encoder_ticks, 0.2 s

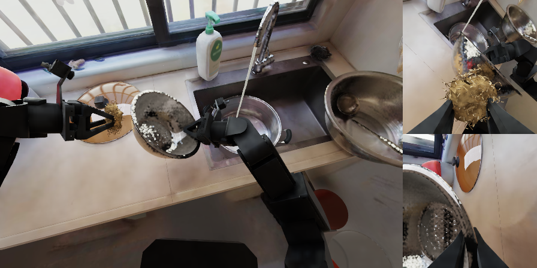R joints -55 15 35 -96 -109 -53 52, 511 27 337, 23 89 -40, 4 -42 -91, 10. L joints 78 -53 -46 107 109 29 -72, 460 188 474, 40 -67 -62, -50 -73 47, 37. Camera 247 -35 811, 47 4 -88, 4 -100 -2
1427,2221,2443,961,803,1447,2634,10,2941,1440,1524,3264,3287,2378,1234,37

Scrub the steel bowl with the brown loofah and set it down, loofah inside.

1366,2231,2530,1050,860,1483,2664,0,3001,1473,1453,3225,3223,2413,1168,20
